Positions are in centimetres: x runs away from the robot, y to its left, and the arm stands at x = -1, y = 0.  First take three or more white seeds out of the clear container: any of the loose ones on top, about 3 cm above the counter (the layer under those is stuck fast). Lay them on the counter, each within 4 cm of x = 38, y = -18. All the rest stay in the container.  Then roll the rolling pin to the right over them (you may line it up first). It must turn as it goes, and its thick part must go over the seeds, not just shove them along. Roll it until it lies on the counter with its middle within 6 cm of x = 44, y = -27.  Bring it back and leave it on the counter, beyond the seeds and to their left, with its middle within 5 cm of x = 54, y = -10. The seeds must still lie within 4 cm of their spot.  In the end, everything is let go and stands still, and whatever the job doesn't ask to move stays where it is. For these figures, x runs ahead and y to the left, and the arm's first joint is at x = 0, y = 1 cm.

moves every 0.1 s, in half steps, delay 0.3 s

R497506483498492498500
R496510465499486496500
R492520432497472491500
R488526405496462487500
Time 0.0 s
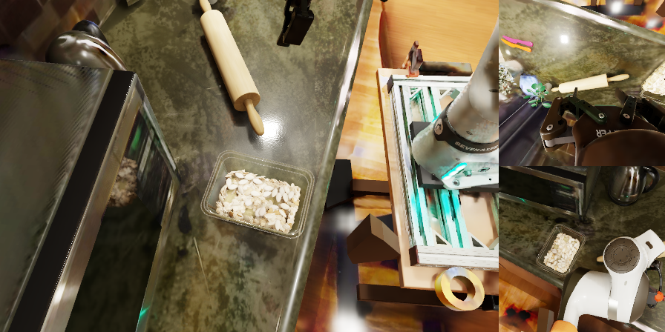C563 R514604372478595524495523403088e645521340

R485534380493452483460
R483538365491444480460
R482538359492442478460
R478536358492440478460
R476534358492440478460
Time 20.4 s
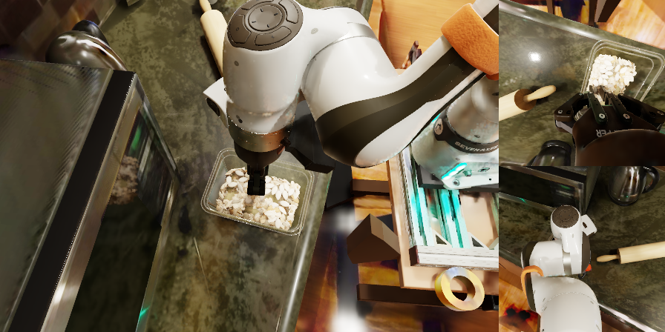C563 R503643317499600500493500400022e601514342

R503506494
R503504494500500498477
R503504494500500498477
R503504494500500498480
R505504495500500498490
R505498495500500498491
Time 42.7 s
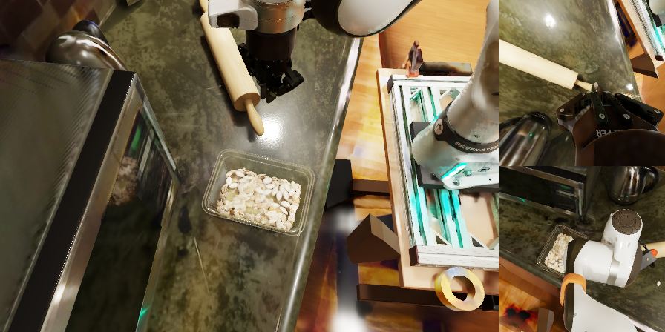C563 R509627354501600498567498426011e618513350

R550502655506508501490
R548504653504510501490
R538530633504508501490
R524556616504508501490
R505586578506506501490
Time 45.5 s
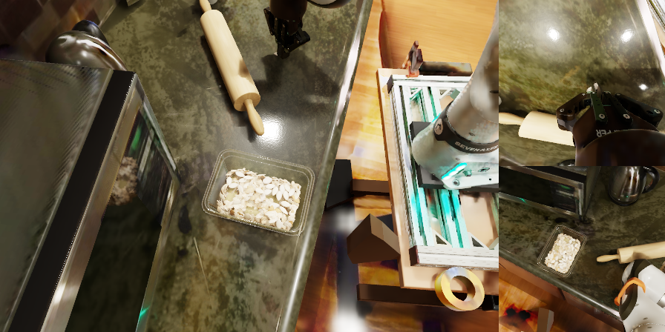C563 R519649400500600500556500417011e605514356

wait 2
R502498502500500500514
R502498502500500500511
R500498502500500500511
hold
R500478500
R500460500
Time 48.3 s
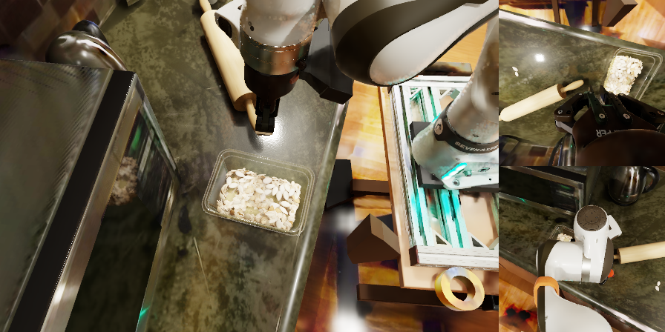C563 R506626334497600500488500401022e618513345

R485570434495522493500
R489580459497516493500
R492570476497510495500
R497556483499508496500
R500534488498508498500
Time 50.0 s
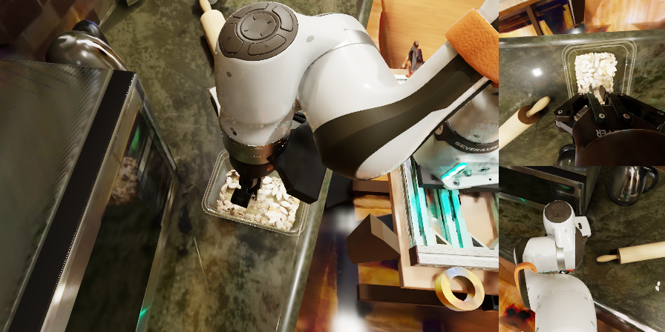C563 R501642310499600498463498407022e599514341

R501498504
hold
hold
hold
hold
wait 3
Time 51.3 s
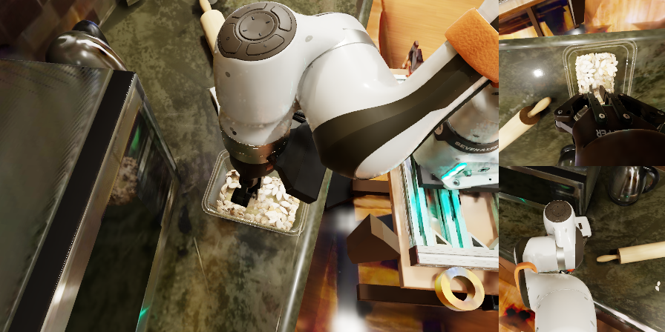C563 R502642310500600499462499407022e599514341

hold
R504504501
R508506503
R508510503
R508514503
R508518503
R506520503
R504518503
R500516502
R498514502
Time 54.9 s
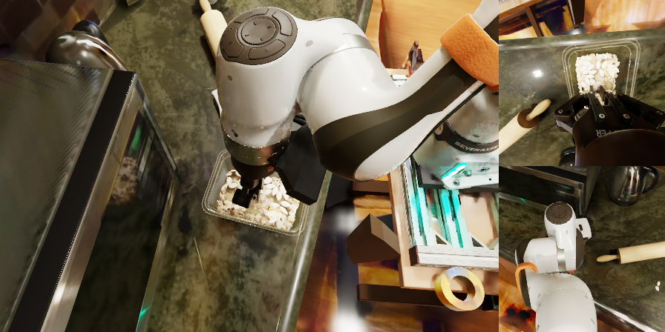C563 R502643311500600498462498408015e599514341

R504488501502500500490
R504478501
R504468501
R504462501
R504458503
R506464501
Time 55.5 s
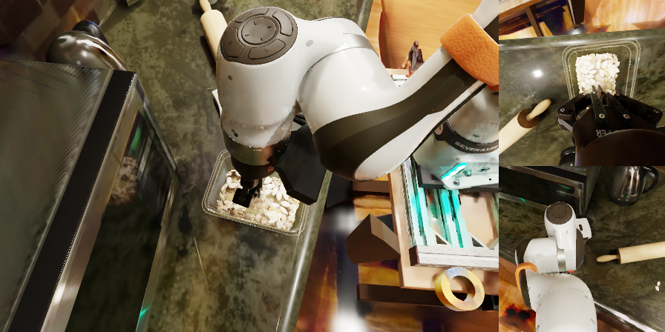C563 R502643311500600498462498408009e599514341

R506470501
R506476501
R506480501
R506482499
R504484499
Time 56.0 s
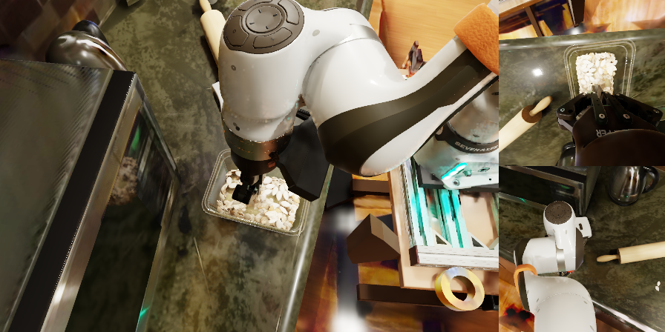C563 R502640311498600499462498408009e601514341

R502488498
R502492498
R502496498
R500496498
hold
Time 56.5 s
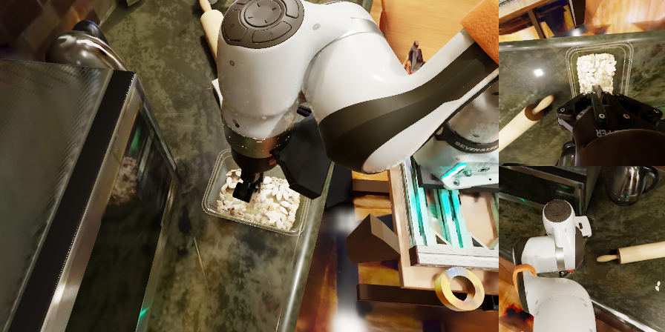C563 R502638311499600499462499408009e602514341

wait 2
R500478498
R500460500
R508438526
R515426553
R525444598
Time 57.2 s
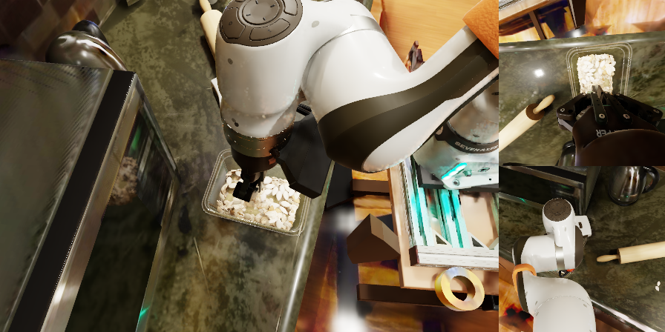C563 R502638311500600499462499408009e603514341

R536466630
R545488650498498502490
R552502655
R554506654
R555506650500498502490
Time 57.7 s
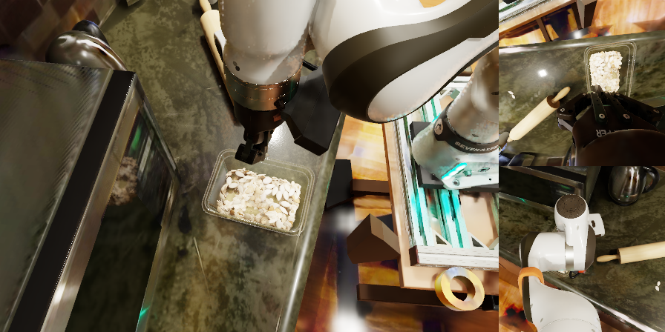C563 R504627321500600500460500408009e612513343

R553506649
R552504653
R552504655504494501490
R552504655504494501490
R550504655504496501490
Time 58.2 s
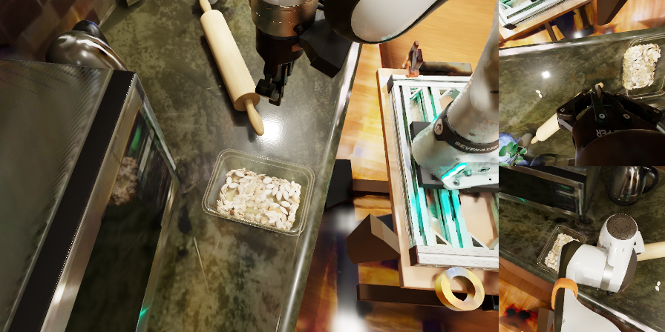C563 R512626349500600497457498410009e622514345

R548506655506496501490
R548508653506494501490
R548510653504494499490
R534538630504494501490
R519566611504494499490
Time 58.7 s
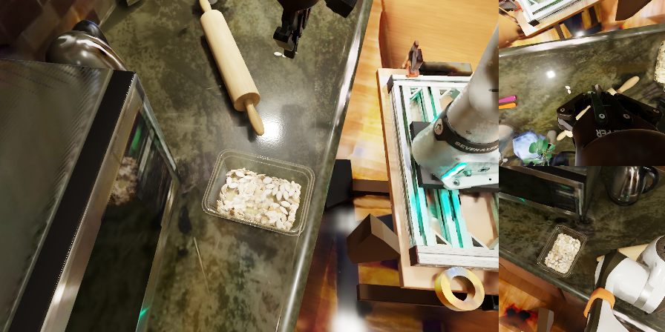C563 R521626380500600498455498411009e626514346

R499594575506494499490
R488616545507492497490
R485610526507492497490
R487598516506492499490
R486574512504492501490
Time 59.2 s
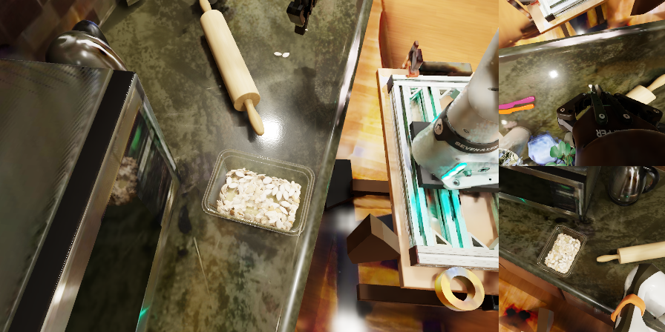C563 R527632399499600497453497412009e622514349

R486554508504492503490
R489536506504492503490
R491522505501492504490
R491516505501494504490
R491512505501494504490
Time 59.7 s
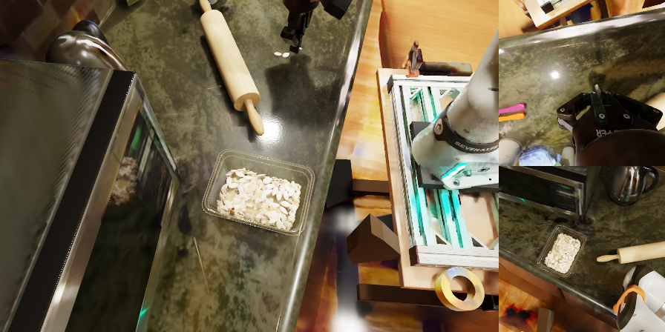C563 R526646401502600499454500411009e610513353

R491512505501494504490
R491512505501494504490
R491512505501494504490
R491512505501494504490
R491512505501494504490
R495512503501494504490
R498510502
R500506500
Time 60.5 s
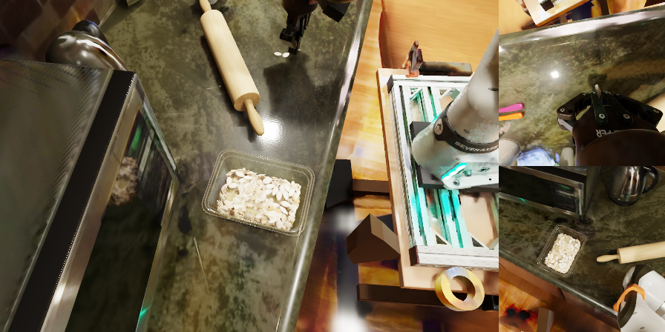C563 R525647401501600500455500411009e609513353

hold
hold
hold
R502500498500500500517
R502500498500500500517
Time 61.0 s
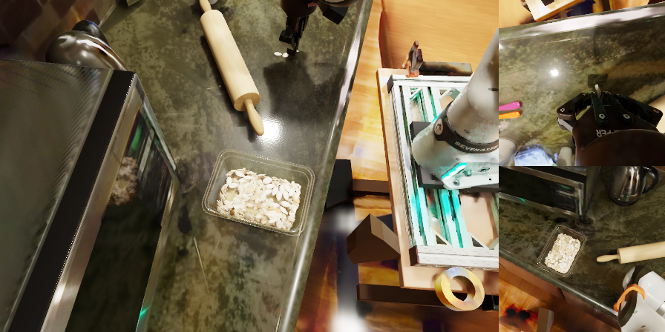C563 R525649402500600500457500410009e608513354

R502498498500500500517
R500498500500500500509
R500478500
R500456500
R500416500
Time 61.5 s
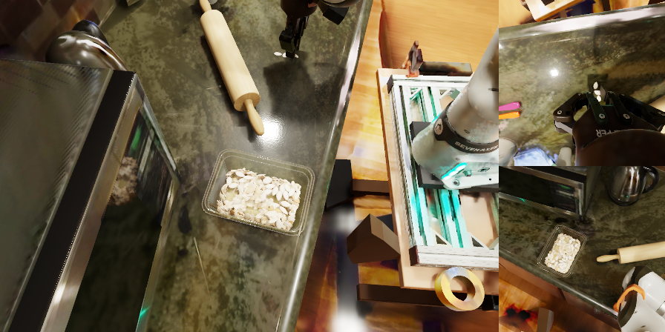C563 R525649401500600500457500410026e608513354

R502380498
R473378493500516498511
R446390486500532498511
R414434479501554496525
R391472471501570494516
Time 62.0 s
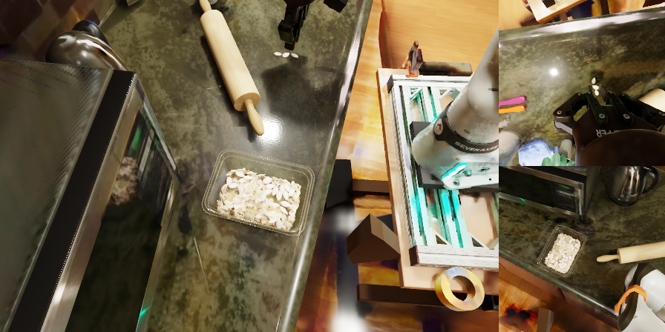C563 R524643402499600499457499410026e612513353

R379502471499578492531
R370516475498582489522
R371520481498580489527
R375520486498576489518
R400514489498562489516
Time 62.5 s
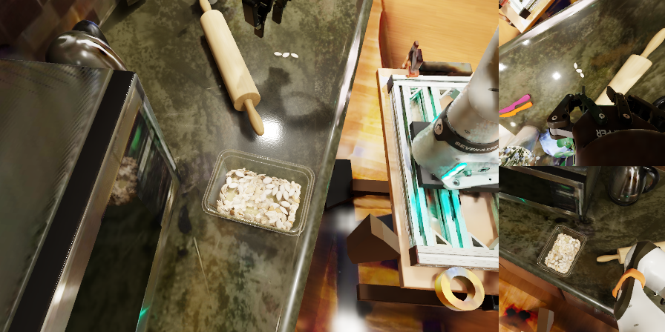C563 R509629398495600500433497426055e611513351

R424510491499548492507
R456502494499532492505
R478498496499520494500
R492494497499512494500
R501492496499510494500
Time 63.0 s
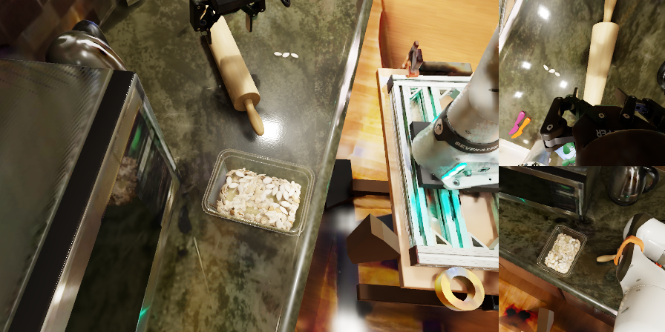C563 R489632394497600500409497459088e592516354

R503492496499508494500
R503494496499508494500
R503494496499508494500
R503494496499508494500
R503494496499506494500
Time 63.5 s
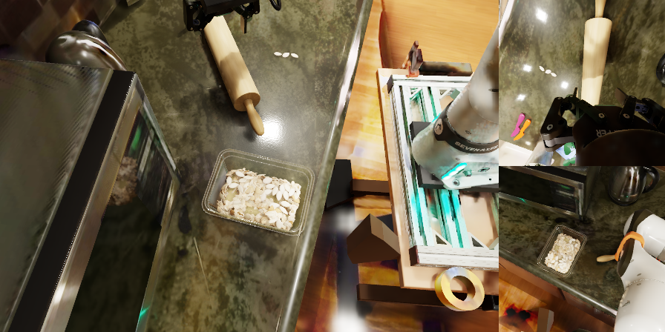C563 R486633395497600501407497464087e589517355

R503494496499506494500
R503494496499506494500
R503494496499506494500
R503494496499506494500
R504514499499506494500
R504534503499506494500
R503554507499506496500
R502568511501506496500
R498568512
R496562510
R499542506500502502492
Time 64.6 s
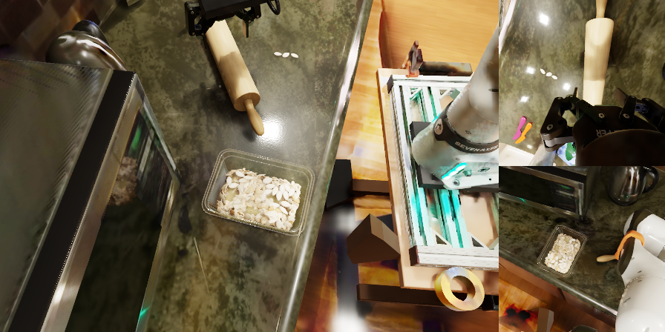C563 R487637394500600500406500466087e587517355

R499522504499502504492
R500508502499502504460
R500500502501500504460
R500498502501500504460
R502496502501500504460
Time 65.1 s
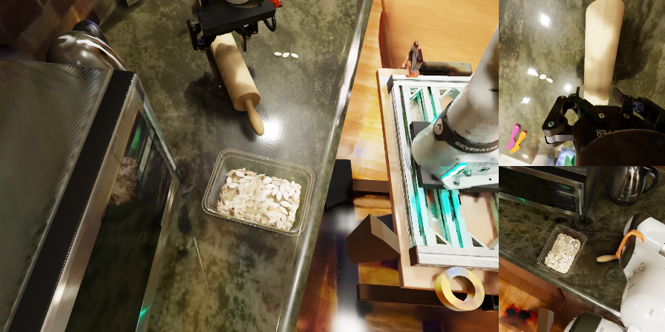C563 R487645395502600500406502467078e581520357

R505488495501500504460
R506480487501500504460
R513476474502498502460
R519474463
R526466470513482496490
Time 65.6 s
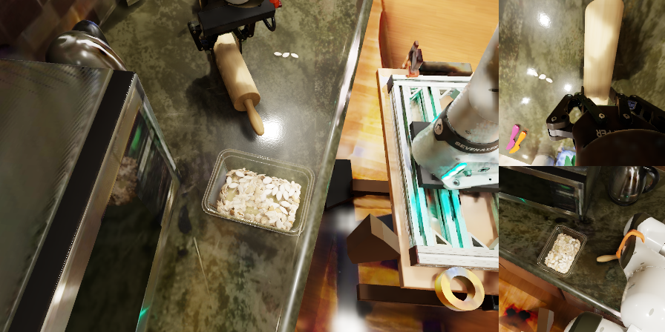C563 R486645395502600500405501467059e581520357

R530460481522466490490
R531456495531454485490
R530452505533448484490
R530454511533446484490
R530456515534444482490
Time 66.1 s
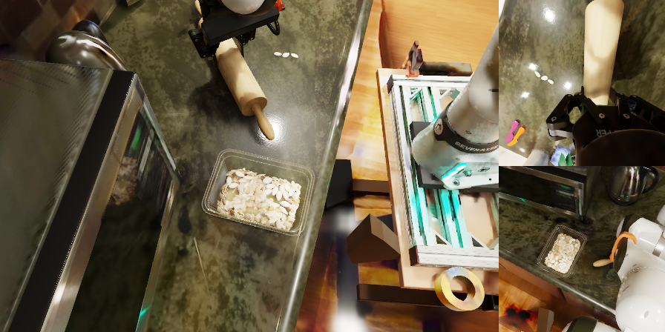C563 R488644391505600505410507458059e583519355

R533458518534442482490
R533460520534440480490
R535464520534440480490
R535466520534438480490
R535468520534438480490
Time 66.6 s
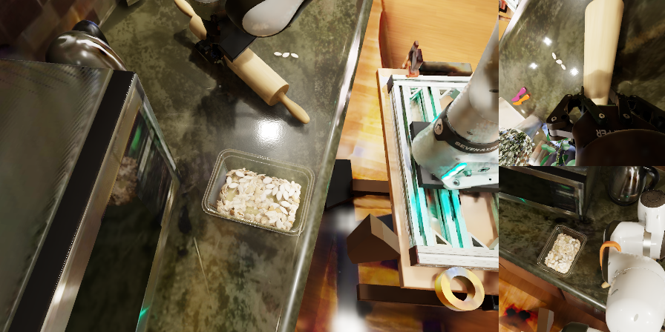C563 R491641393512596527429527435059e585518353

R535468518534438480490
R533468518534438480490
R531468518534438480490
R530474515532440481490
R528478515529442483490
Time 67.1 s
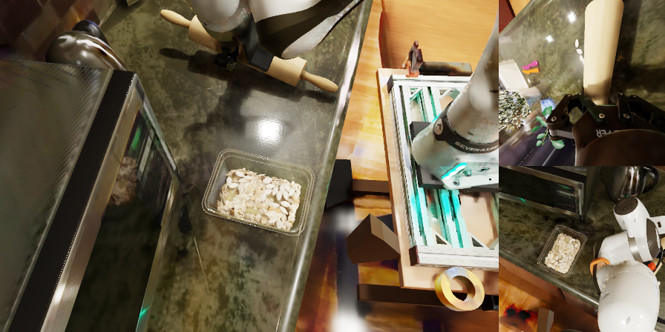C563 R496640396511586549460549423059e587517351

R523492510520458489490
R515502505513472494490
R508502501506482499490
R500500500504486503490
R494500501503490505490
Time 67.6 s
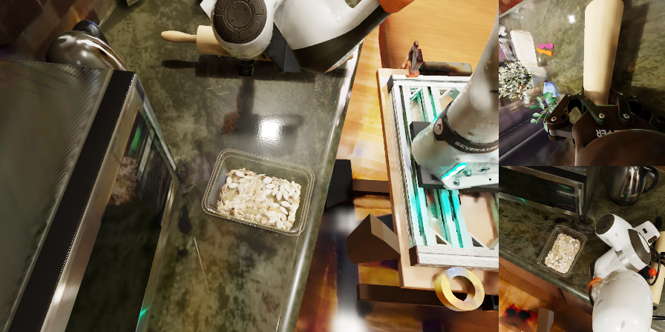C563 R501641399504576565490565425059e590516350

R493500503503492505490
R491498503503492505490
R491494503503494505490
R491492503503494505490
R491492503503494507490
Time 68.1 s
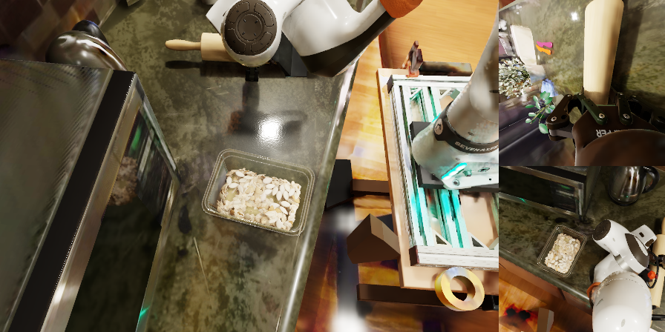C563 R502644399503575566494566425059e590516350

R491492503503494507490
R491492503503494505490
R491492503501494504490
R491492503501494504490
R491492503501494504490
R491492503501494504490
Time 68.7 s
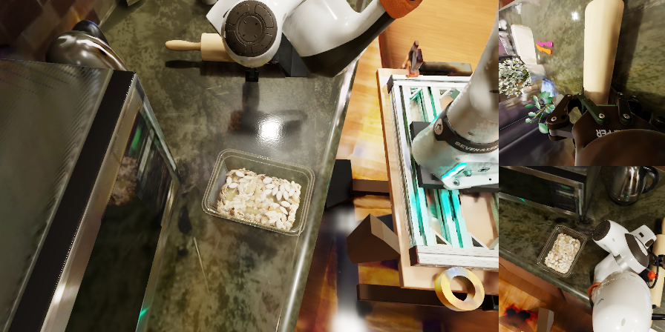C563 R502644399502575566494566425059e590516350

R491492503501494504490
R493494503501494504490
R498494502
R502494502
R504494501
R504494501
R504494501
R504494501
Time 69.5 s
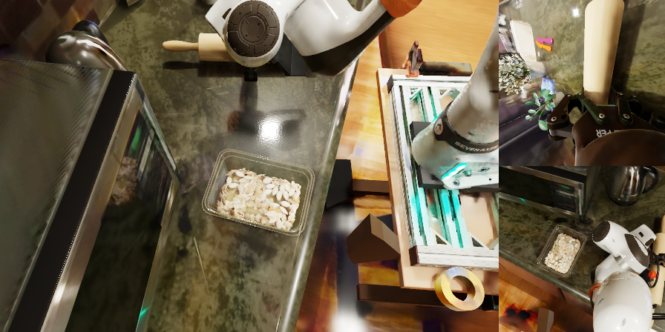C563 R501644400500574567495567426059e590516350

R504494501
R504496499
R504496499
R502496498
hold
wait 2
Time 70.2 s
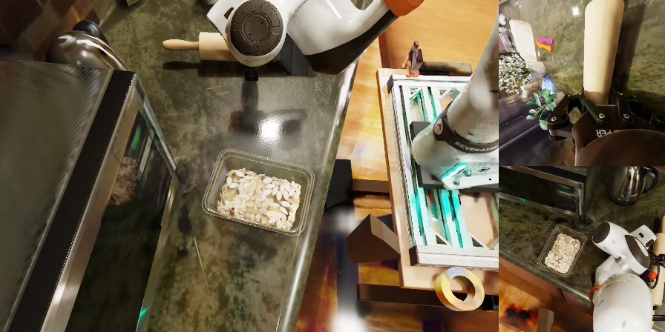C563 R501644400499575567495567426059e591516350

R500498502492500501490
R501500504484500501490
R501502506467500502490
R505506509453500504490
R504506511442500504490
R504508511436498505490
R503510509436496505490
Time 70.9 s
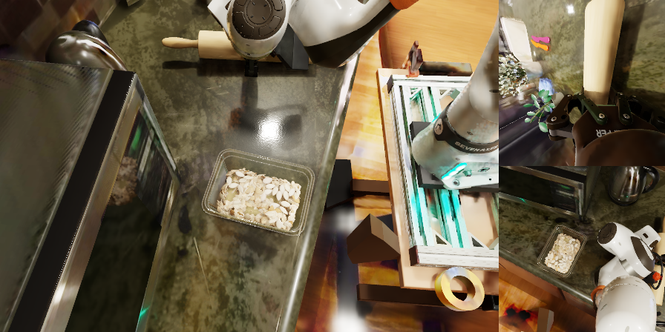C563 R501643401498580560493560420059e592515351

R501510508436496505490
R501510508436496507490
R497510508436496507490
R492510509436496507490
R490512508436494505490
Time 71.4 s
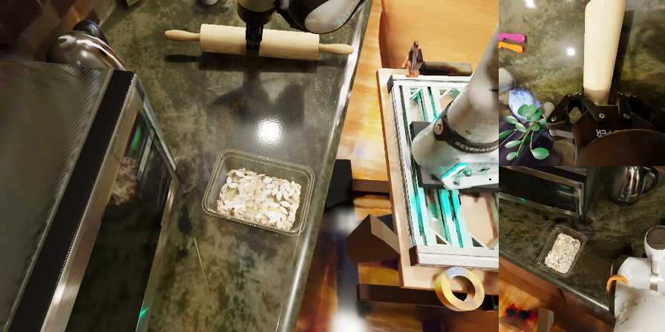C563 R502643403495597525491524403059e597515354

R484512509436494505490
R478510512436494505490
R473508516434494507490
R469506517434496507490
R467506516435496509490
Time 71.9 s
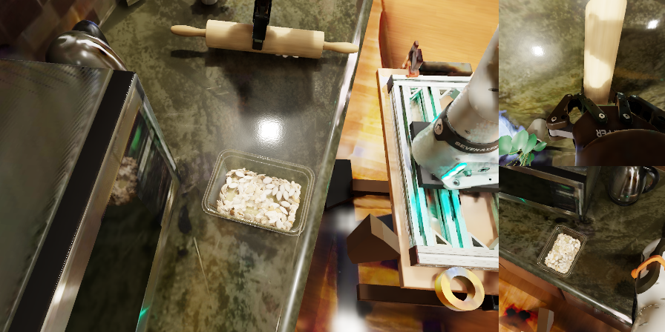C563 R504643405490599489490488401059e596515357

R465504516437496509490
R463504514448496507490
R464504510458496507490
R463508504471496505490
R466510498481494503490
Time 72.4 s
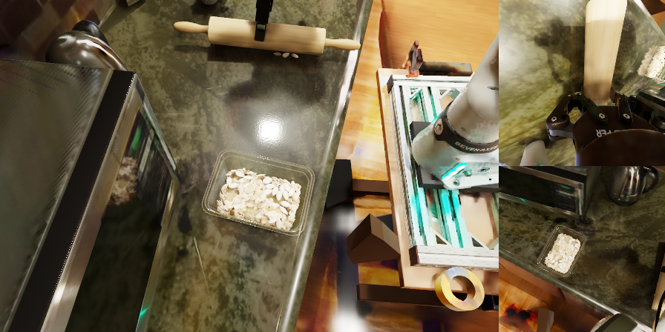C563 R506643407486585450491448415059e584520366

R468510496487494504514
R470508495489496504506
R472506495491496505506
R475504494491498505500
R478496498491498505522
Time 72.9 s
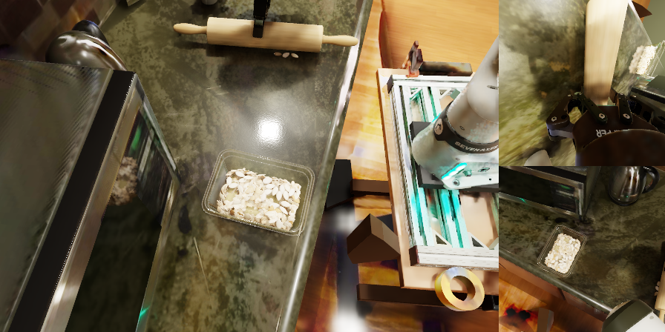C563 R505645409487579440492439421059e577525372

R482486501491498503522
R486474512491498503520
R492464521491498503511
R495468519504498501500
R496474511517498497500
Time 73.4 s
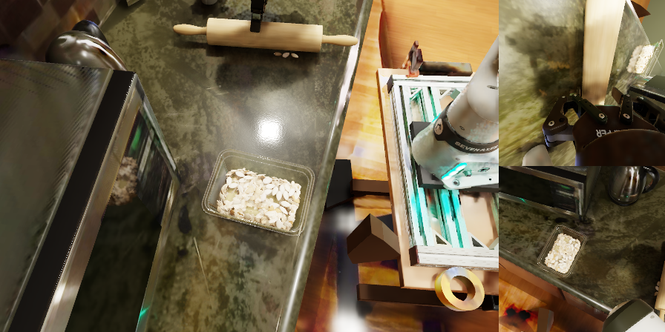C563 R503642410487578439493438422081e577525372

R493486495540496491500
R489496480561498488500
R487502461575498487500
R489504447584498486500
R494508444588498487500
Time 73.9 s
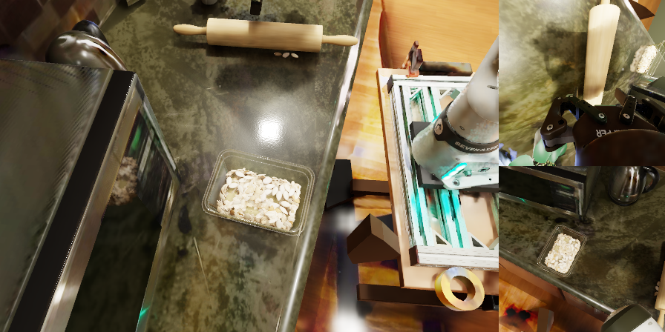C563 R503636416488586450494449414088e581522369

R499512449589500489500
R502518456583502490500
R503522462577502491500
R501522470558502494500
R500522478541504495500
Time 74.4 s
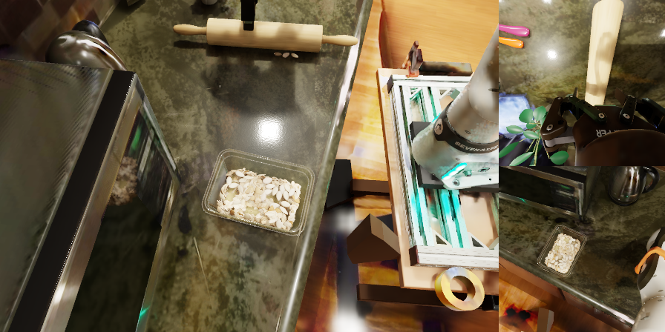C563 R500635412499600506493506400088e593516357

R498520487523504498500
R501518494511504498500
R501516496
R501516494
R501518492
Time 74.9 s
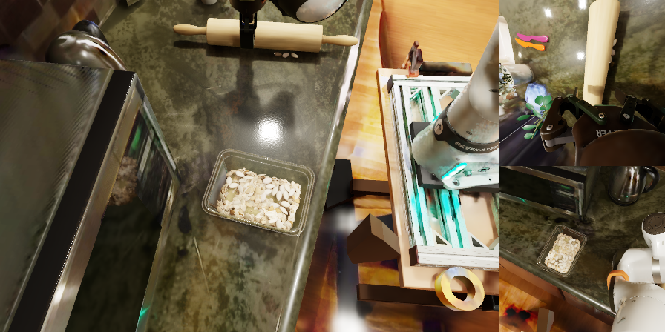C563 R500636408502592540493540409088e596515353

R501518492
R501518492
R501518492
R501518492
R501516492
R499514494
R498510498
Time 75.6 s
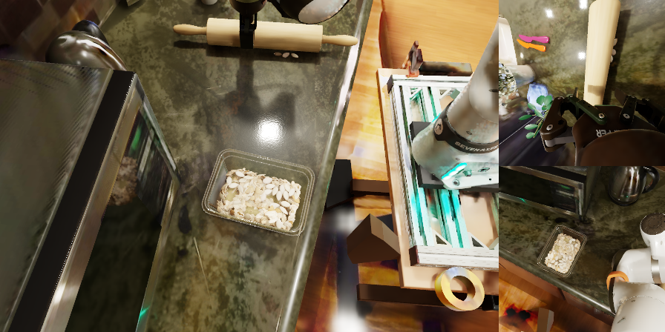C563 R500636409502591541493541409088e596515353

R498506500
R498504500
R498504502
R498504502
R498504502
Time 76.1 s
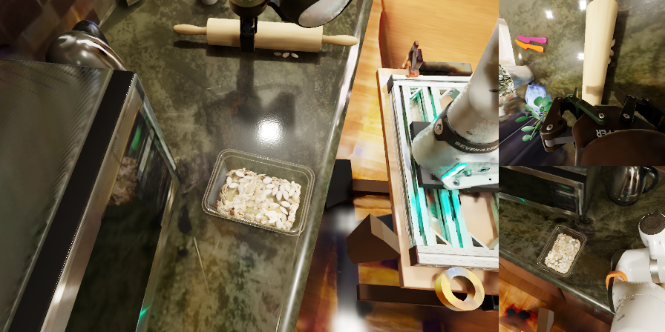C563 R500638408503591540493541409088e596515353

hold
hold
hold
R496498501
R498498502
hold
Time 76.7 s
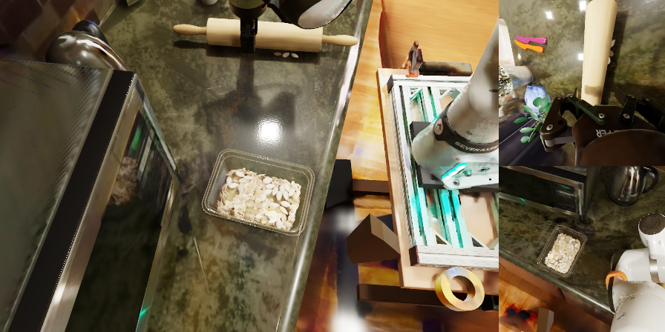C563 R501638408503591540493541409088e595515354

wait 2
R510512512500504500500
R521526522500510500500
R520536526500508500500
R516542527
R508538522
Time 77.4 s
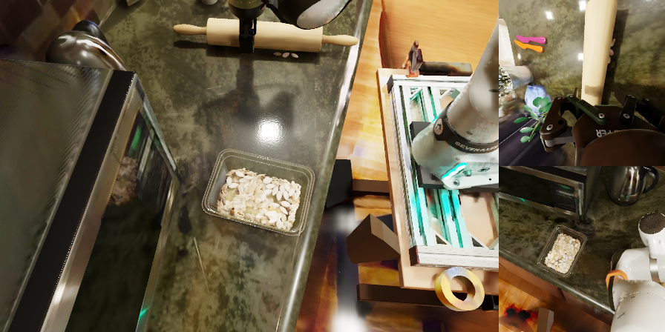C563 R500639408504591540492541409088e594515354

R503532517
R500520512499500504492
R500510510499498504492
R499502508499498504460
R497496506499498506460
